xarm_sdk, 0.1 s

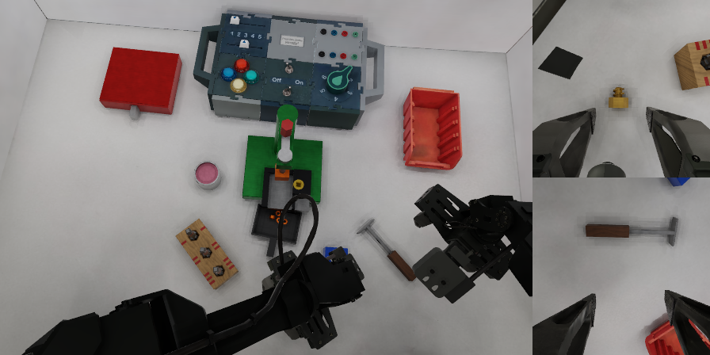R 269 -270 145, 5 5 -100, 66 75 7, 60. L 132 -16 51, -23 37 -90, 84 54 1, 57. Camera 154 16 774, 29 1 -96, 9 -100 1
right.set_servo_cartesian([269.2, -269.6, 145.2, 176.2, 0.3, 138.4])
right.set_gripper_position(734)
left.set_servo_cartesian([131.6, -16.0, 51.3, 179.3, -25.7, 122.9])
left.set_gripper_position(692)

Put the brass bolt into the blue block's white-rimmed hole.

right.set_servo_cartesian([276.2, -271.9, 149.4, 176.9, 0.5, 140.4])
right.set_gripper_position(747)
left.set_servo_cartesian([128.8, -18.9, 43.1, 179.8, -26.9, 121.3])
left.set_gripper_position(707)
